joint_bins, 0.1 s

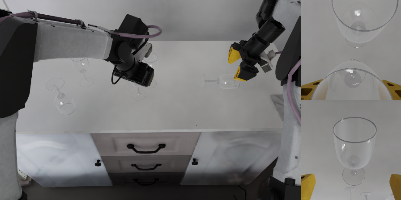R joints -12 146 134 -82 -20 80, 476 -321 89, 0 36 -93, -100 4 1, 83. L joints -33 117 83 -27 -3 -7, 422 23 106, 45 -21 -87, -43 -90 0, 57. Camera -80 -5 602, 63 -2 -78, -2 -100 1

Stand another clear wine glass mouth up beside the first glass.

128 128 120 136 128 128 214 128 130 130 127 128 128 140
